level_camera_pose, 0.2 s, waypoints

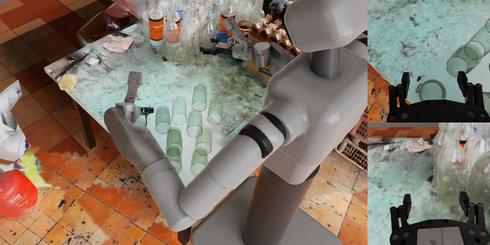R 117 980 1247, -76 28 59, 62 2 79, 70. L -146 1000 906, 5 66 75, 100 1 -8, 70. Camera 1176, 1 76 64, 100 -2 0
R529745562424528559562502579070 L463750476505566575600501492070

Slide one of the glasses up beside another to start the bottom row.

L471751481512567573599501483070
